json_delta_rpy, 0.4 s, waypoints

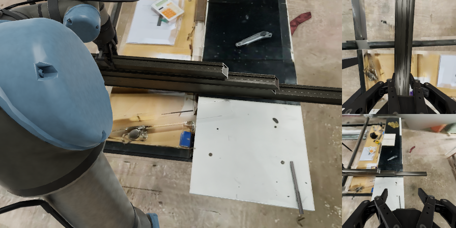R 375 -308 501, 52 0 -85, 1 -100 0, 88. L 582 303 177, 0 0 -100, 100 -2 0, 41. Camera 75 0 809, 45 11 -89, 12 -99 -6

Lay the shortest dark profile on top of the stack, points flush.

{"left": {"position": {"x": -1.1, "y": -0.4, "z": -18.5}, "rotation": {"roll": 0.0, "pitch": 0.0, "yaw": 0.1}, "grip": 0.29}}
